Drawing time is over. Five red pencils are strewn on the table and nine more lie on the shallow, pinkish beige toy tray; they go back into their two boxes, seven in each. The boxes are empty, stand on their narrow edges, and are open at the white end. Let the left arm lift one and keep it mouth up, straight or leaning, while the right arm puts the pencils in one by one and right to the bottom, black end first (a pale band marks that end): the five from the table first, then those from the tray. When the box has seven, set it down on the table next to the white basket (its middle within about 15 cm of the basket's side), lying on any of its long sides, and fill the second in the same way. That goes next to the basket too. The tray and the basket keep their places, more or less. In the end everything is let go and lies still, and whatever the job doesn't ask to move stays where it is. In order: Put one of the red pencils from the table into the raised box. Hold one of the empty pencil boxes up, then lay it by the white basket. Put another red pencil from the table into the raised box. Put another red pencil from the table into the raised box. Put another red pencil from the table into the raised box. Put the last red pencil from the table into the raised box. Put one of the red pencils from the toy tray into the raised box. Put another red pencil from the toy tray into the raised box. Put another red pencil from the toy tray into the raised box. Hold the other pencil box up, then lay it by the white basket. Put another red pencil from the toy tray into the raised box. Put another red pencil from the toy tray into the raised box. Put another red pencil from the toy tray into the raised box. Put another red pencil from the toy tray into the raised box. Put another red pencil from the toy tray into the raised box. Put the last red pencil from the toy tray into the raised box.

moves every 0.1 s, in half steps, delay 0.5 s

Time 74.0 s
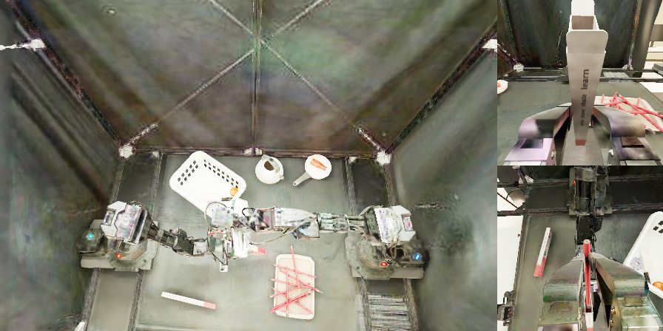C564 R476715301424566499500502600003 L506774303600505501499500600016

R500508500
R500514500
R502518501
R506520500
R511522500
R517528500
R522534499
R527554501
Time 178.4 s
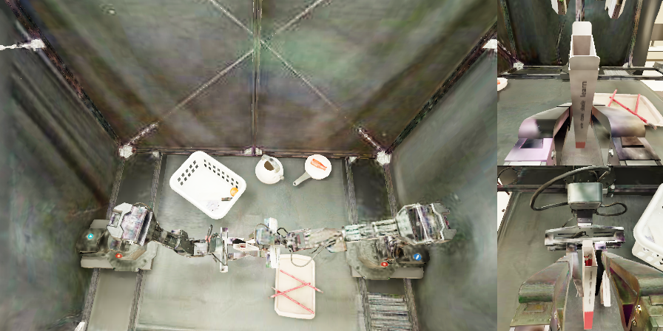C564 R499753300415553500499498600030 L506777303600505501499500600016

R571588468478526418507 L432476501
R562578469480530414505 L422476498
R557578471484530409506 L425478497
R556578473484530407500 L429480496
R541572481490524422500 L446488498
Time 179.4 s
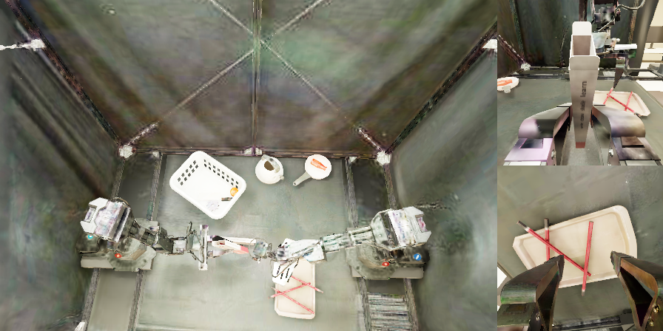C564 R534788285506599490539507592050 L487771304600504502498500600016

R492494506 L497504497
R492492506 L495504496
R494494506 L497506497
R492494506 L499504497
R494494504
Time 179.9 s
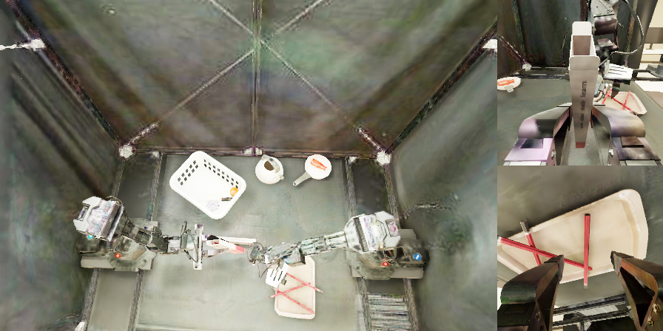C564 R537798284529595487544499590050 L484770304600504502498501600016

R497496503
R499496502
hold
hold
hold
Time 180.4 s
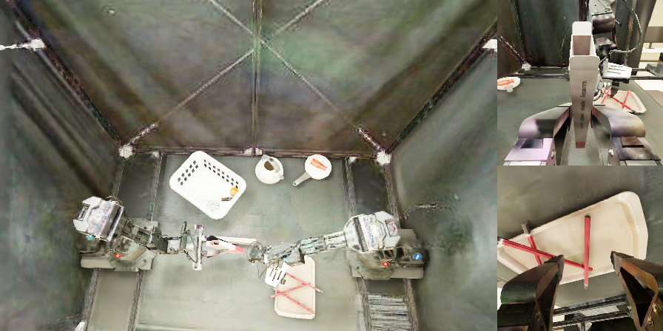C564 R537798284528595487545499589050 L483770304600504502498500600016

hold
R497504501500500500477
R499510502500500500477
R499510502500500500487
R502516501
R504522501
R508520503
R510522501
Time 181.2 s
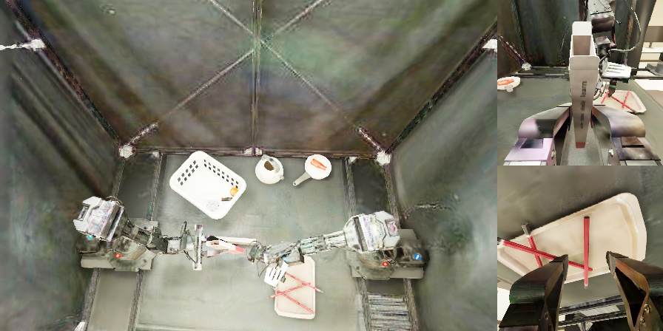C564 R536797285528595487545499589035 L483770304600505502498500600016

R510524501
R512524502
R514524503
R514526503
R513524500
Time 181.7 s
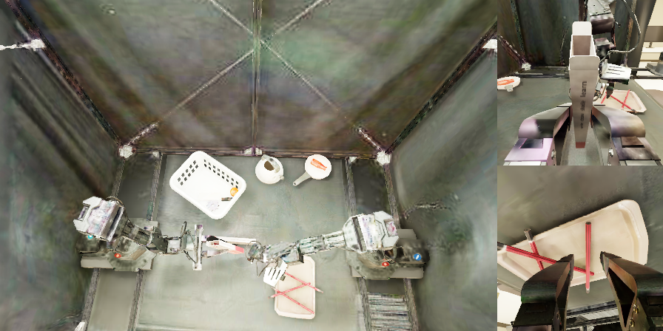C564 R535799285527595486546500589028 L483770304600505502498500600016

R513524500
R513526500
R513528500
R513528500
R515528501
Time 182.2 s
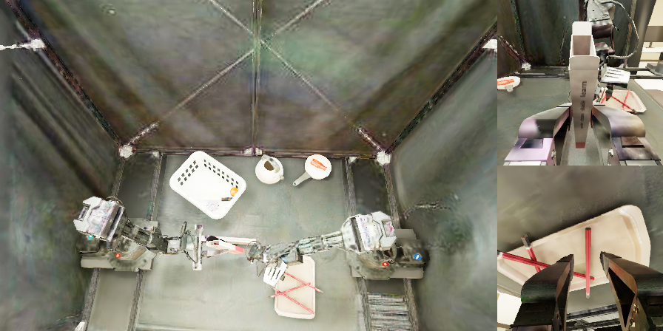C564 R535801285526595486546500589028 L483770304600505502498500600016

R513528500
R515526501
R515524501
R516522502
R518522502
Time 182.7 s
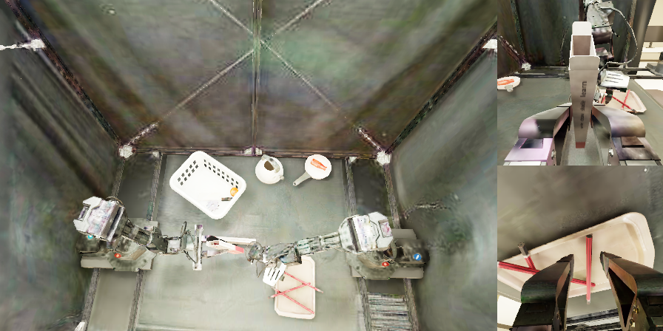C564 R535805285526595486546500589028 L483770304600505502498500600016

R516522502
R516522502
R516520502
R500500500500500500500
hold
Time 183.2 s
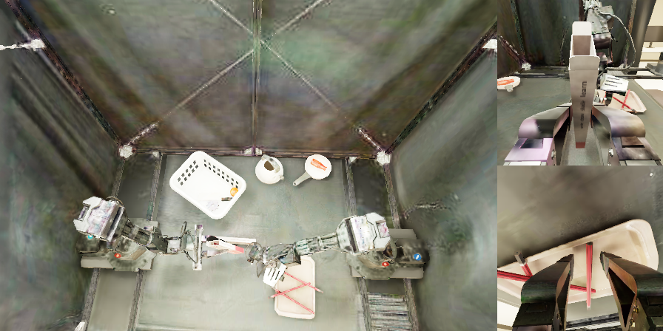C564 R535807285526595486546500589028 L483770304600505502498500600016

hold
R502504501
R504506501500500500473
R506510502500500500473
R506510500500500500487
R508510496
R507510498
R507510498
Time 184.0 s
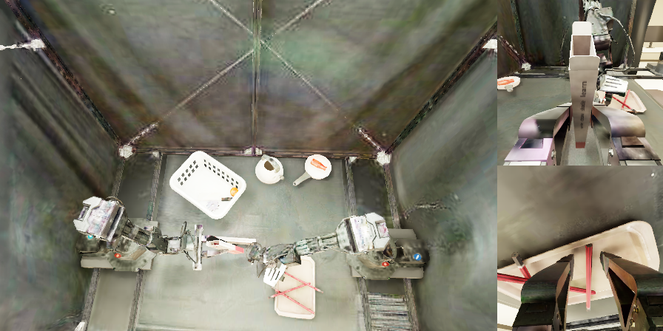C564 R535808285526596486546500589021 L483770304600505502498500600016

R507510498
R507510498
R507510498
R507510498
R507498498
R507486498
R503456499499498502498
R496426499500496506498
R476398502501494522498 L507502498
R460382505502490537498 L515506501
R442370509503486552498 L538510501
R430366511503484558498 L557510501
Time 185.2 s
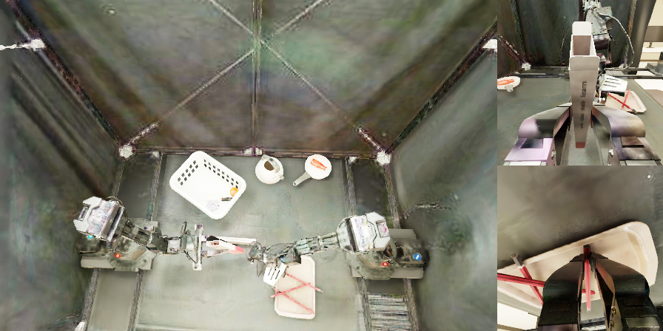C564 R535807285526596486547500588003 L483770304600505502498500600016

R426364512506482561498 L573514505
R423364513506484561498 L581516506
R421364514508484560498 L581514506
R419362513511484559498 L574514507
R416362515513484558498 L557508508
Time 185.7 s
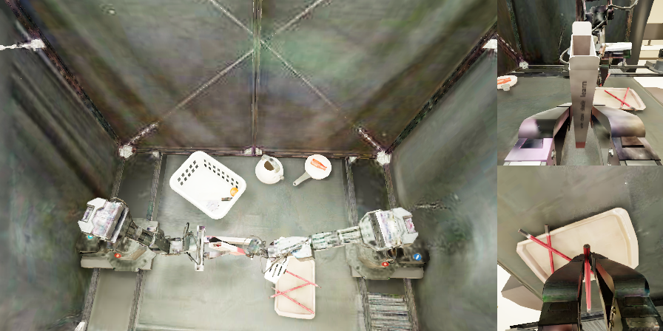C564 R528784287504599488541510591003 L486773303600506501500499600016

R416364515514486556498 L542502508
R412366515516486557498 L527496508
R411364517517486555498 L516492508
R411364517519488554498 L510490508
R410368519520490552498 L510490508
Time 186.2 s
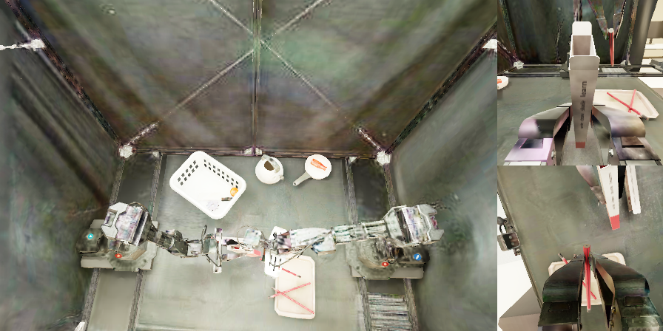C564 R512755290462592491523519596003 L501777302600506500500499600016

R419400520519490543498 L509490510
R427428525517492536498 L507490509
R447470530511496523498 L506492508
R463502531507498515498 L504494506
R479520524504500508498 L502496501
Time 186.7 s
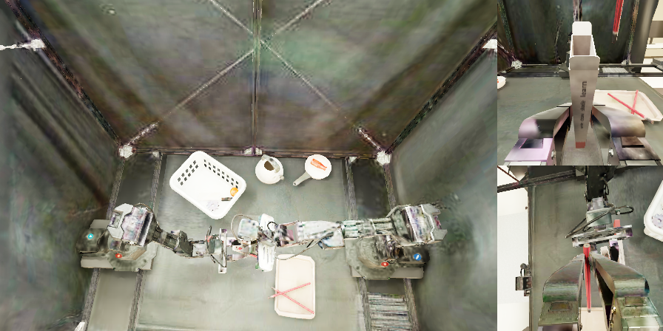C564 R493726293429571495506513599003 L504779302600506500500499600016

R487528519
R493526508
R493518502
R496516501
R494516498
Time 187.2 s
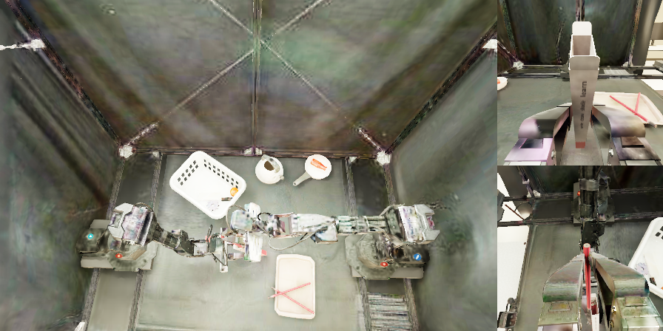C564 R482715299416554498500504600003 L505778303600505501499499600016

R494514498
R494514498
R496510499
R498506499
R498504499
hold
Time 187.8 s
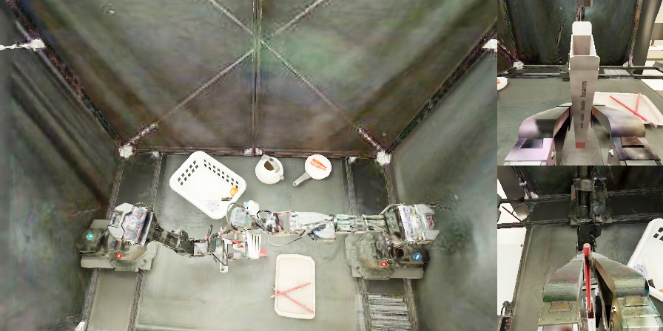C564 R481717301416554498501504600003 L505778303600505501499500600016

hold
hold
R503502499
R503502499
R506504500
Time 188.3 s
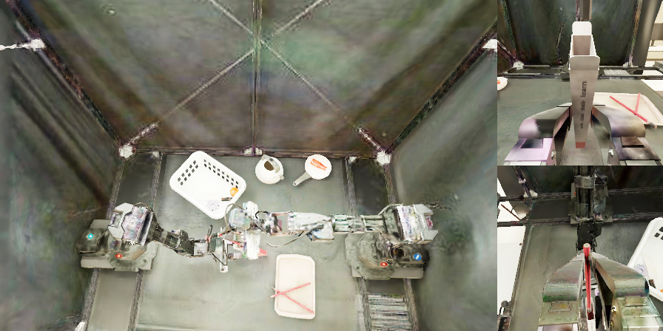C564 R481718301416554498500503600003 L505778303600505501499500600016

R509506499502498501498
R511506500
R515502499
R517504500
R519506500
R523518500
R525530501501498503498
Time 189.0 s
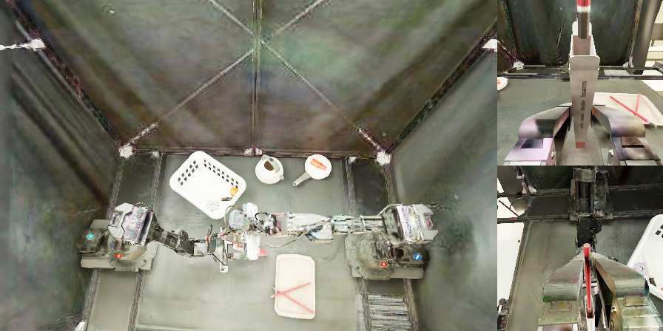C564 R481722301417555498500503600003 L505778303600505501499500600016

R527550501
R528566504500502500498
R527580508
R525584507496504499498
R523584506
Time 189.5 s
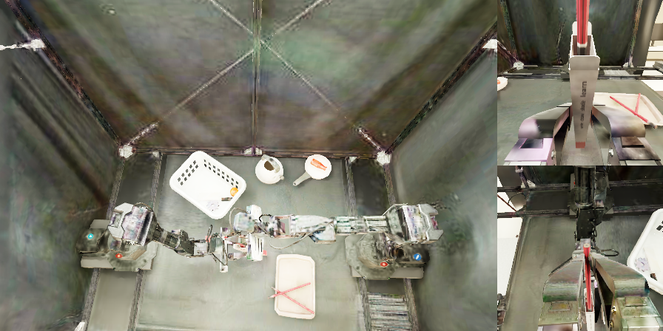C564 R484727301417555498499502600003 L505778303600505502499500600016

R523584508496504501498
R516564508
R513548505496502499498
R507526505499502497528
R503512503498502499528
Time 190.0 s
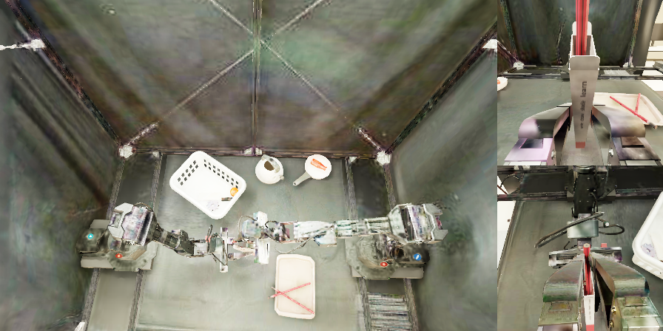C564 R490745301418557498499502600003 L505778303600505502499500600016

R501506503498502499519
hold
hold
hold
hold
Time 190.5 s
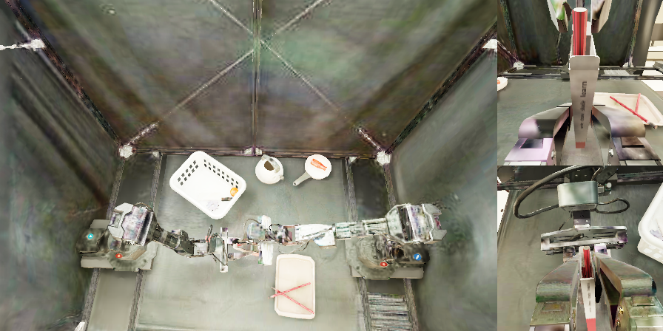C564 R493756302418557498500504600019 L505778303600505502499500600016

hold
hold
hold
hold
hold
hold
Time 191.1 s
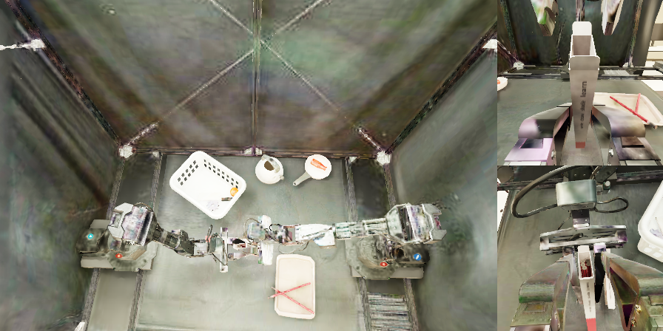C564 R493756302418557498501504600030 L505778303600505502499500600016

R507490498
R515480499
R536462496509494499500
R551446495515490501500
R562462486533474497500
R565482479548460496500
R565510466564444493507
R563528459573436492507
R564540457575430491508
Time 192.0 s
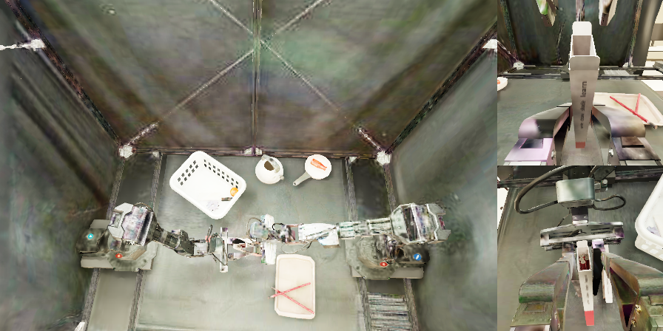C564 R497754303418558499500502600030 L505778303600505502499500600016

R563540459577428493500
R563540461574426495506
R563542459572426494500
R563546459572424494505
R563546459572422496500
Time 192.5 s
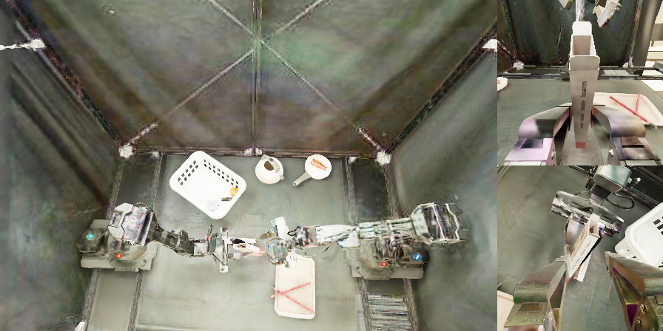C564 R510754299422563496464460584037 L505778303600505502499500600016

R563548461568420494500
R561550465566420494500
R561554465563420495500
R561556465563418495500
R562558463561414494500
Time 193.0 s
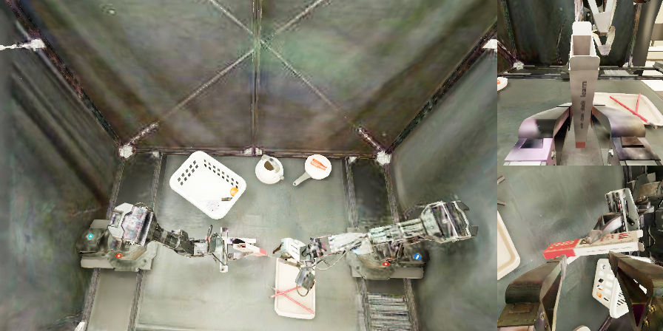C564 R524763292429570492430430516046 L505778303600505502499500600016

R561556465561414494500
R563556465559412496505
R563556465557410495505
R562560469555410494500
R559566472552414491500
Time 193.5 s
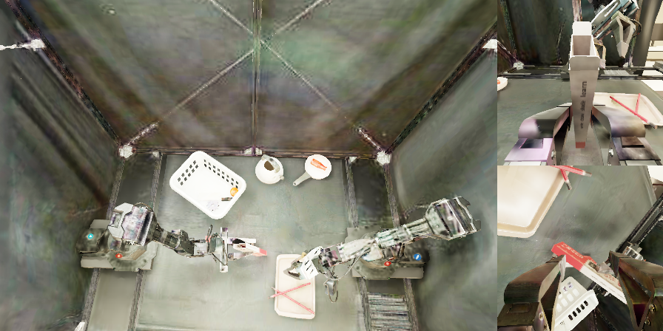C564 R536773285438577487444445438046 L505778303600505502499500600016

R549570477543430486500
R540572483535446480500
R527562490524468481500
R518548496515484482500
R510528497508492488500
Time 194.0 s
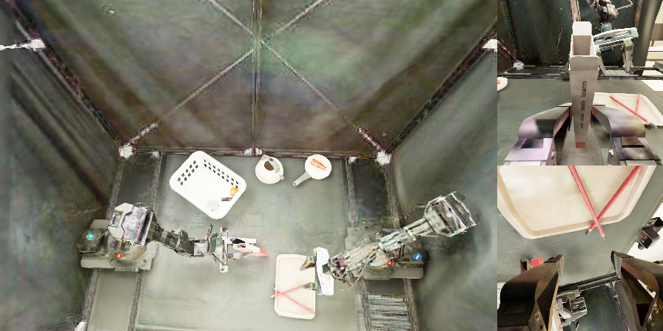C564 R548784278449585484502483402051 L505778303600505502499500600016

R504512495504494495500
R501504496
R501502496
R501502496
R501502496
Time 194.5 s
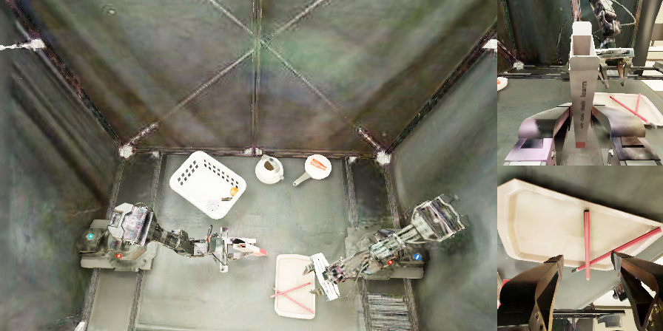C564 R554796276463592488529500404051 L505778303600505502499500600016

R501502496
hold
hold
hold
hold
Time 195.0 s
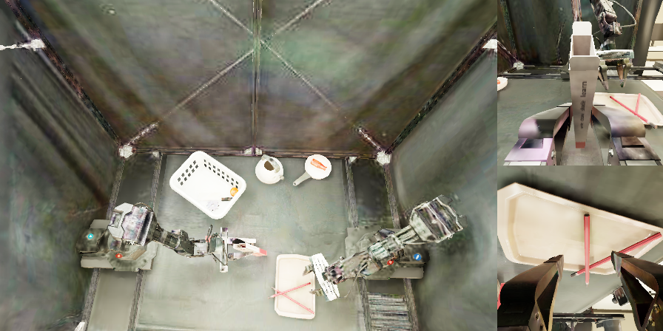C564 R555797276464593489530500405051 L505778303600505502499500600016

hold
R502506501500500500477
R502512501500500500476
R502512501500500500487
R506516502
R509520503
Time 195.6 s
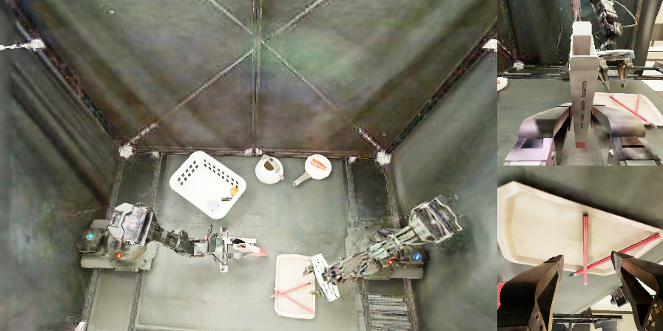C564 R555797275465593489531500405051 L505778303600505502499500600016

R511518504
R511518506
R511520506
R511518506
R511520506
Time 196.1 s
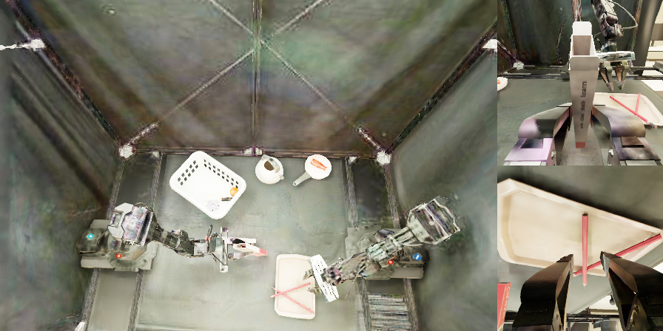C564 R554798275464592488532500405028 L505778303600505502499500600016

R511522504
R511520504
R511518504
R511520506
R509522505
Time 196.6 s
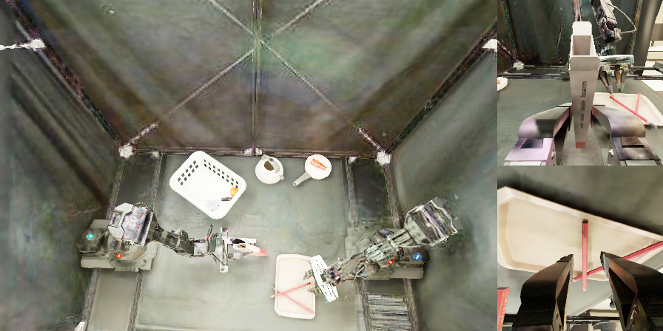C564 R554801275464592488532500405028 L505778303600505502499500600016

R509524505
R511524506
R511522506
R511520506
R513518507
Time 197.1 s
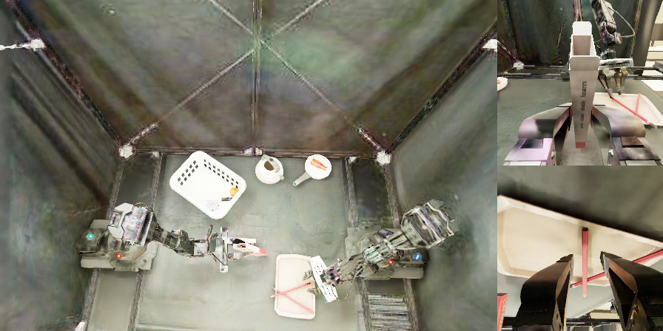C564 R554804275464592488532500405028 L505778303600505502499500600016

R514516509
R514518509
R514518509503502499473
R514518509503502497473
R517520510503500497486
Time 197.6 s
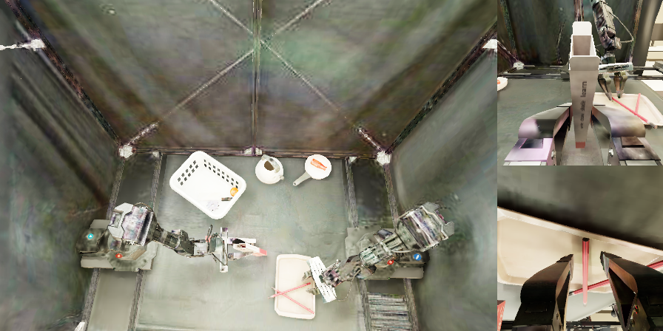C564 R554807275464592488532500405028 L505778303600505502499500600016

R521522514504500495500
R522522514503500492500
R500500500500500500500
hold
R503504503
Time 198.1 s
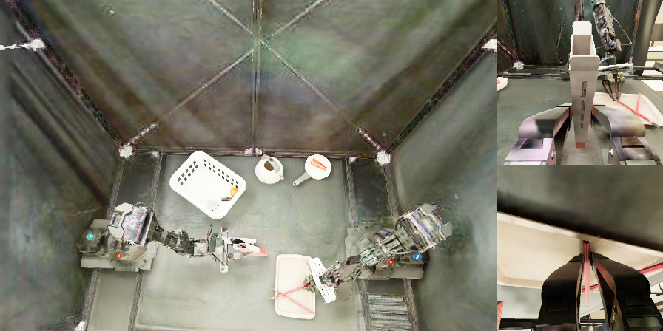C564 R554808274462591487532500405005 L505778303600505502499500600016

R504504501
R506504502
R505504504
R503502503
R503502503
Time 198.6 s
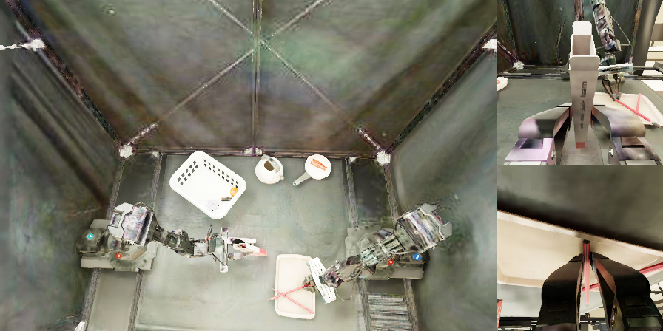C564 R553808274461591487532501405005 L505778303600505502499500600016

R503490503
R503480503502500501497
R490448505496510505497
R475422504488518509497
R451396512478536513497
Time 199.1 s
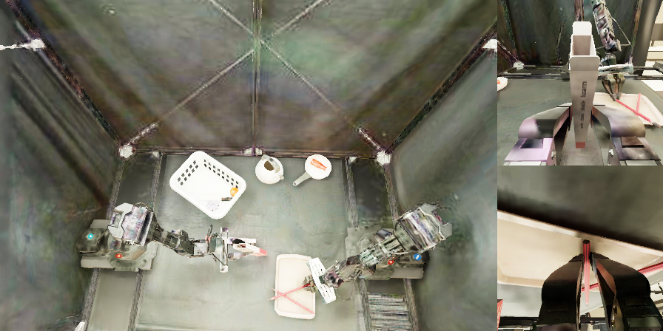C564 R553808274461591487532500405005 L505778303600505502499500600016

R432384523469552516497
R415374529463562521497
R406370530460566524497
R404370530458564523497
R402368531458560523497
